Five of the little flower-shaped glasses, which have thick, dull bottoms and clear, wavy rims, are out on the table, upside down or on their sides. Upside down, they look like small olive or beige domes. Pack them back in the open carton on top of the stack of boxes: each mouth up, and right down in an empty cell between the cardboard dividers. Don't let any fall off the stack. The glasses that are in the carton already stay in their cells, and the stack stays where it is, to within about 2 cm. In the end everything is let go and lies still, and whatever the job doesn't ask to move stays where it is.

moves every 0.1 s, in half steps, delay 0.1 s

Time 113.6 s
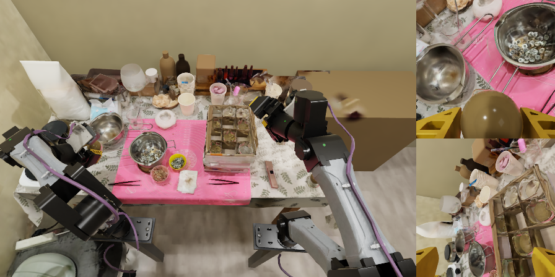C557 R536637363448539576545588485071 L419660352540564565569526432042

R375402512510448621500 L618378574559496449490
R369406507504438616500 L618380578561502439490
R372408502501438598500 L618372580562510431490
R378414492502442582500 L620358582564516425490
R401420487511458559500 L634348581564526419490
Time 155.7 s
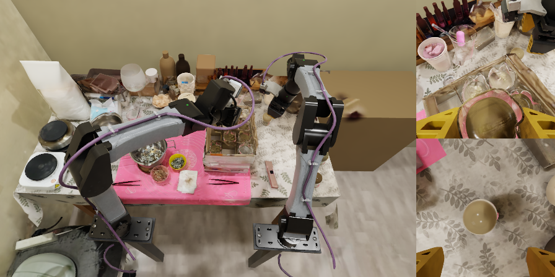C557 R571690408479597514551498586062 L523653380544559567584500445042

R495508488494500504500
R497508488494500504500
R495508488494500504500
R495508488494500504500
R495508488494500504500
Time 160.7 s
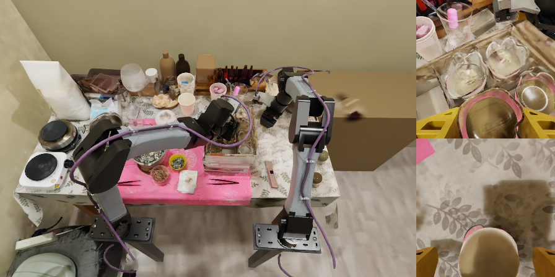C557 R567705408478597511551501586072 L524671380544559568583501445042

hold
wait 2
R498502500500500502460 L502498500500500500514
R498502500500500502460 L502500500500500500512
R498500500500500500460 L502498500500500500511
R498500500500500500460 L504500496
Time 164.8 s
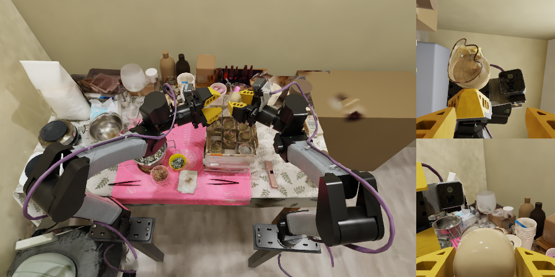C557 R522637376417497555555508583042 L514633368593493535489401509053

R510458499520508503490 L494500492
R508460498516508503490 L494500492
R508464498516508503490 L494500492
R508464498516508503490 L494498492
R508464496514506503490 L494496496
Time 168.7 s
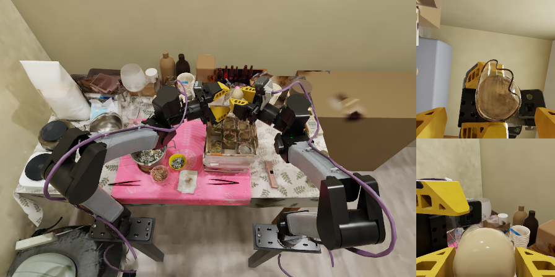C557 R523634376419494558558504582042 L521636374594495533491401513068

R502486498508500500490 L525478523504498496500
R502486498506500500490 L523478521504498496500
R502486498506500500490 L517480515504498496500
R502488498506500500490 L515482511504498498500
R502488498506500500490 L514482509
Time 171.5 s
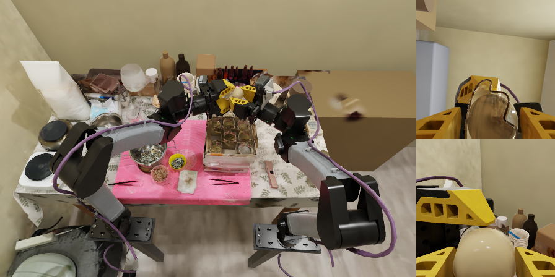C557 R523633376419492558558503582042 L524633377594493533489401511044

R500496500 L500502500500500500460
R500496498 L500502500500500500460
R502496500
R500496498
R500496500
R500496500
R500496498
R500496498
R502496500
R502496500
R500496498
R500496498
R500496500
R500496500
R500496498
R502496498502500500521
R500496498502500500521
R500496498502500500520
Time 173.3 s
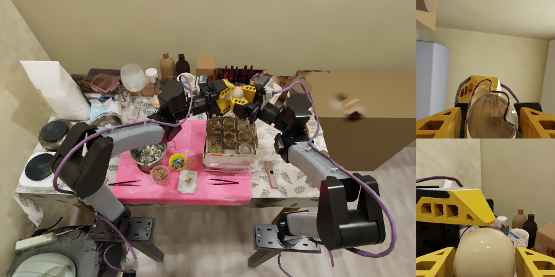C557 R523632376419492558558502582061 L525634378594494533489401511044

L500496498
R500504502 L498492498
R500506502 L498494498
R500506502 L498494498
R521510489 L481494511
R541514478 L463494526504500500490
R570530465492506496500 L460498530521498519490
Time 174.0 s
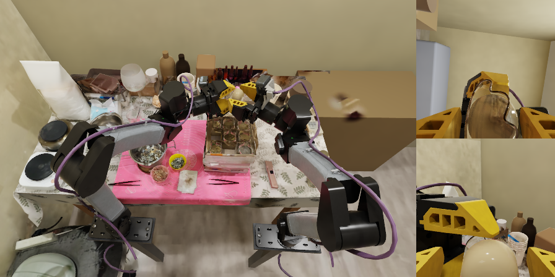C557 R526631375420490559559500581062 L524634379594494534489401512044

R590546460486510493500 L462502530540498536490
R608568461469526484500 L477506519561504557490
R622592468451542476500 L483504511577512570490
R628614472432556463500 L482506507584520578490
R629634476416562458500 L478512505588526582490
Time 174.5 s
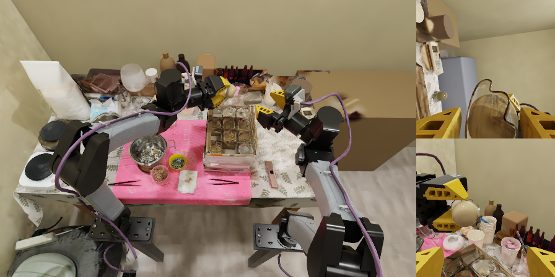C557 R549635368436502577577498564062 L520636386593511536519404479044

R633640483400564451500 L476522501588536582490
R641644477393564445500 L478534499584544584490
R642648465383554444500 L478550499580552582490
R642656455375546446500 L476558497576560580490
R643652443366532453500 L474560493572570574490
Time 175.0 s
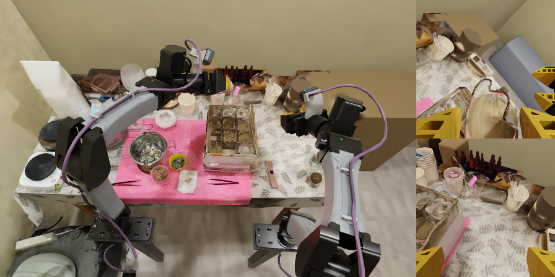C557 R576651370479559578595494530062 L518636390588537529546449427044

R641642435364522459500 L472554491571578568490
R640630429371508472500 L471552489561576555490
R632624422377498482500 L469552484550574545490
R612614421398492493500 L469562482529554529490
R590602426418490502500 L473566487511536517490
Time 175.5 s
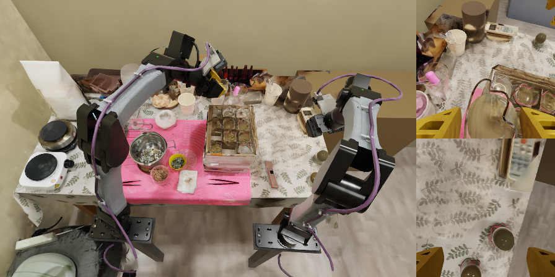C557 R606674368502597522597492523062 L516645395580557516521499402044

R553586433446490505500 L477556481500522506490
R531574445464492508500 L483548479492514502490
R508558458476492509500 L489536479488510499490
R496558466480494509500 L493518484490508496490
R490554467479496511500 L495508486492508494490
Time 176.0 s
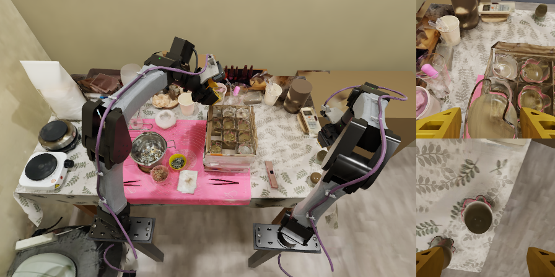C557 R615684363503600507596495527062 L514652394578561513514503401044

R488546469479498511500 L495508486490506494490
R487536471481498511500 L495508486490506496490
R487534471481498511500 L493508486490506496490
R486534469481498511500 L493508486490506496490
R486534469481500511500 L493508486488506495490
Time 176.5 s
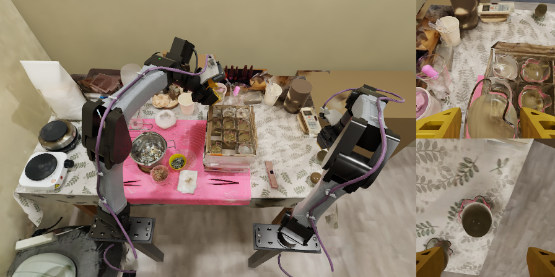C557 R615685363504600507596494528062 L514652394578561513513504401044

R486534469481500513500 L493508486488504495490
R484534469481500513500 L493506486488504495490
R484534467481500513500 L493508486488504495490
R484534467481500513500 L493508486488504495490
R484534467481500513500 L493508486488504495490
R484534467481500513500 L493508486488504495490
R484534467481500513500 L493508486488504495490
R487530473483500511500 L493508488488504495490
R487520477486500509500 L495504490492504496490
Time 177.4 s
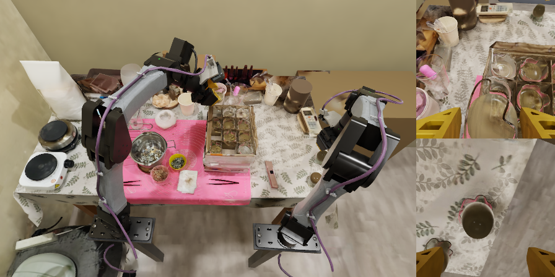C557 R615688362502600503596497528063 L514652394579560511513501401044

R489508483490500505500 L499502490494502498490
R491502484492500506500 L500504490494502500490
R491500486494500504500 L500504492
R491500486494500504500 L500502492
R491500486494498504500 L500502492
R491500488494500504500 L500502492
R491500488494500504500 L500502492
R491500488494500504500 L500502492
R491500488494500504500 L500502492
R491500488494500504500 L500502492
R493500488494500504500 L500502492
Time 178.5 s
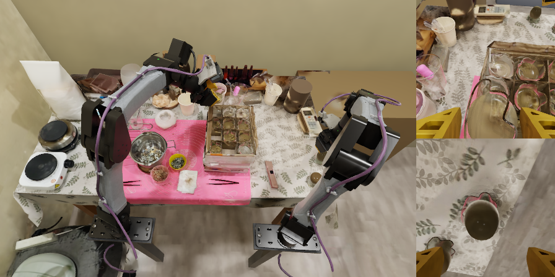C557 R614689361500600501596499528063 L513652393580559510512500401044

R494500492 L498502494
R496500494 L498502494
L498502496
hold
hold
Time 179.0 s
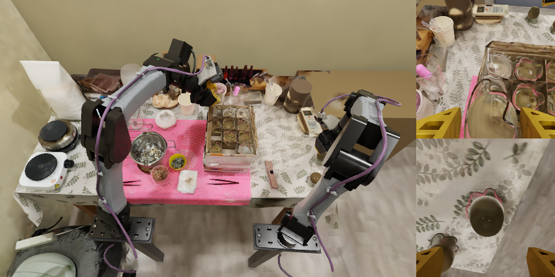C557 R614689360499600499596501528063 L513652393580559509512499401044

hold
hold
hold
hold
R502522502500500500516 L502524502
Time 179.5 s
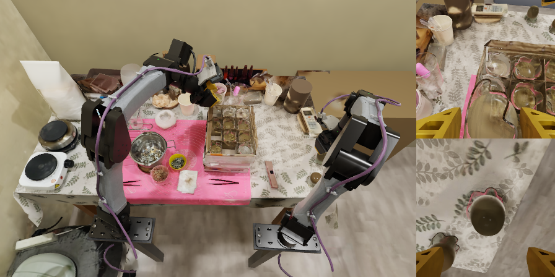C557 R613689359499600499596501528063 L513653392580560508512498401044

R502544502500500500516 L504550504
R504560502500500500509 L504568504
R508560508 L506560508506500498490
R513546517508500494500 L509540514510500495490
R515526521510500493500 L511518519512500495490
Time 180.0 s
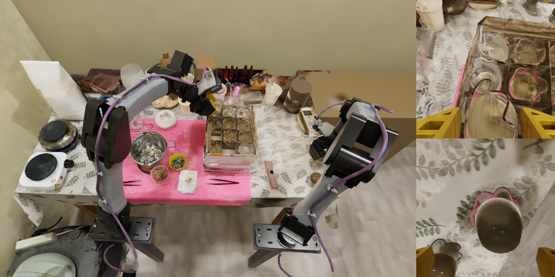C557 R612698357496600494596505528078 L512665390578562505512493401044

R515522521510500493500 L509514518512500495490
R513522519508500494500 L509514516510500495490
R511526515508500496500 L507522512508500496490
R509524514506500496500 L507522512508500496490
R509522514506500496500 L507520512508500496490
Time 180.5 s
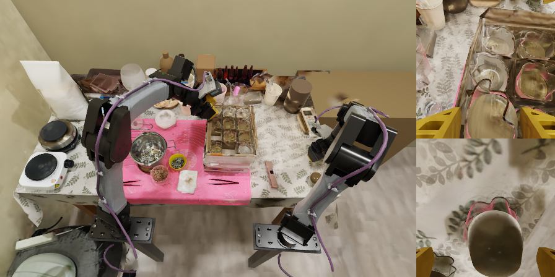C557 R612702357497600496596504528078 L513668391579561506512495401044

R511520515508500496500 L505520512508500496490
R509520512506500496500 L505518510506500496490
R509516512506500496500 L505514510506500496490
R509512512506500496500 L505510510506500498490
R509508512506500496500 L505506510506500498490
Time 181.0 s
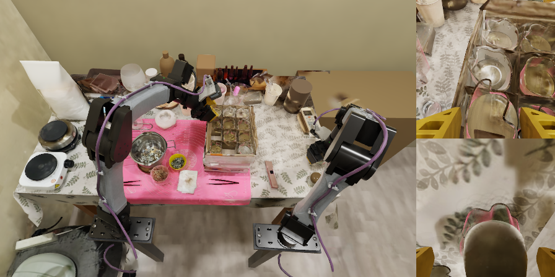C557 R613705358497600496596504528078 L513671391579561507511496401044

R507506512506500496500 L505506510506500498490
R507504510506500496500 L505506510506500498490
R507506510506500496500 L505506510506500498490
R507504510506500496500 L505504510506500498490
R507504510506500496500 L505506510506500498490
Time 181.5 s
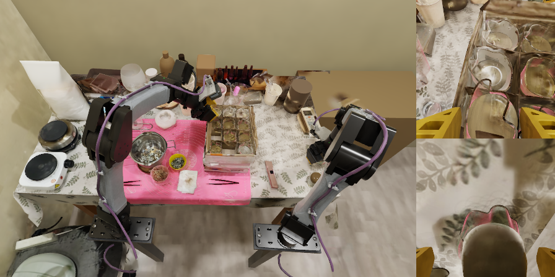C557 R613705358498600496596503528078 L513671392579560507511496401044

R507502512506500496500 L504506508
R507502510506500496500 L504506506
R507502510506500496500 L502506506
R507502510506500496500 L502506506
R507502510506500496500 L502506506
R507502512506500496500 L502506506
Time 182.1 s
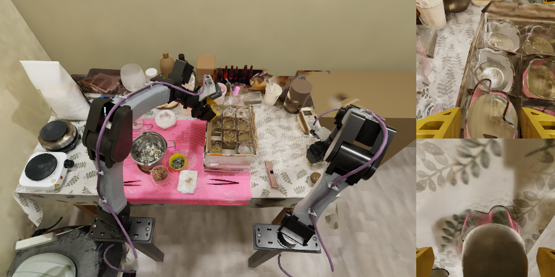C557 R613706358498600497596503528078 L513671392580560507511497401044

R507500510 L502506504
R506500508 L502506506
R504498506 L502506506
R504498504 L502506504
R504500504 L502506504
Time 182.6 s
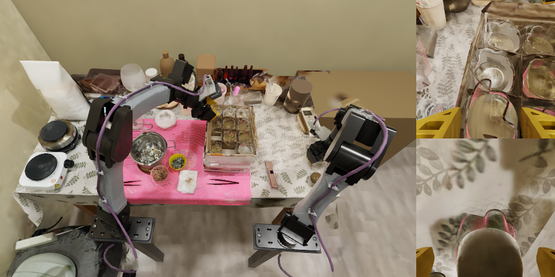C557 R613706359499600498596502528078 L513671392580560507511497401044

R504500504 L502506506
R504500504 L502506506
R504500504 L502506506
R504500504 L502506504
R502498502 L502506504
R502498502 L502506504
L502506504
L502506504
R500500500500500500460 L502506504502500500514
R500498500500500500460 L502506504502500500512
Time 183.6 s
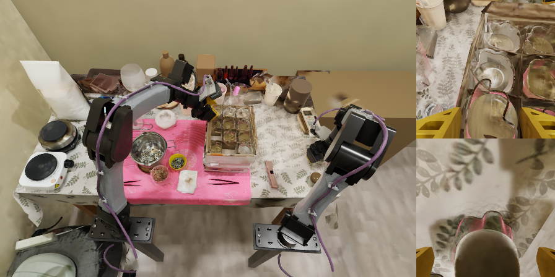C557 R614706359499600499596501528060 L513671392580560507511497401044

R500500500500500500460 L502506504502500500511
R500498500500500500460 L500506502
R500498500500500500460 L500506502
R500500500500500500460 L500506500
R498474502 L498484498
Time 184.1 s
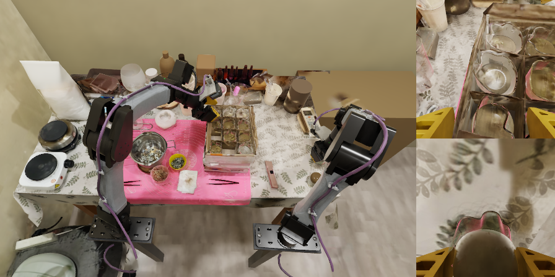C557 R614706359499600499596501528044 L514671393580559508511498401055

R494450502 L498462498
R470418506516500501490 L497434488490486496500
R447388513532502500490 L495408480481474489500
R415358524556502501490 L494396468461454476500
R376352528572502508490 L490384457448438465500
R354362537587496520490 L490388457436430453500
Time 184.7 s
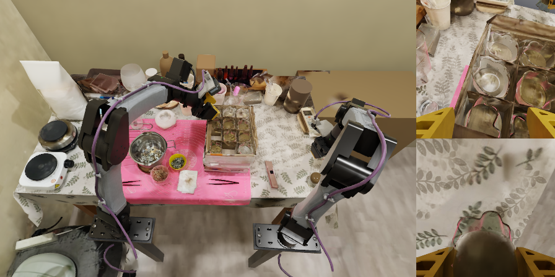C557 R605689358502599516596494529044 L512664389582556512526481406055

R349370547597494531490 L498394466431430444500
R349370555602486543490 L501400472427434438500
R349364563606476551490 L503400474425438432500
R342356566605464559490 L503394474424444426500
R339348564603454563490 L503388472424450422500
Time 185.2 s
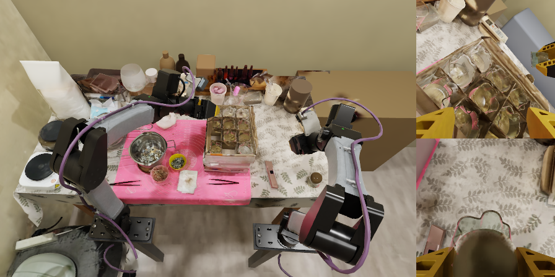C557 R578672362481576562594497533044 L510657380589539523545431444055

R333338558597442565490 L501382470424458418500
R331328552593434565490 L500378468424464416500
R330322542585430560490 L496376462434472423500
R330320532579426556490 L494372456444478427500
R345336524566434547490 L500386456467484446500
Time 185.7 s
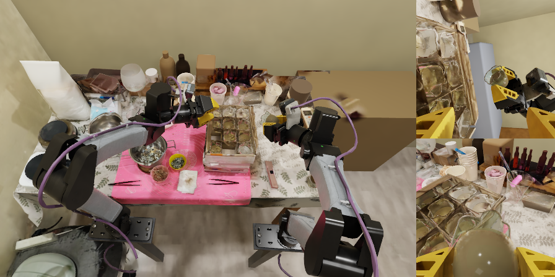C557 R548654372437530572577508564044 L511647372595515528518402495055

R361354515556444537490 L506404458486488463500
R387378508543464526490 L507432478497488476500
R406392507537478518490 L504458496501488484500
R437410509531490512490 L496466506505488488500
R463424514530498509490 L494466508506488490500
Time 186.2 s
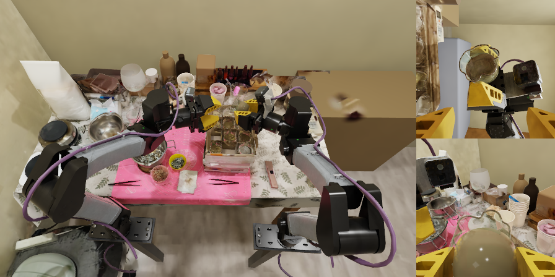C557 R525646374418511556557509582044 L513641367596507529506400504055

R485432515526502507490 L494468506506490490500
R491434512524502507490 L496470506506490492500
R494434508522500507490 L496470506506490492500
R492434504522500507490 L496468506506490492500
R492434504522498507490 L496470504506490492500
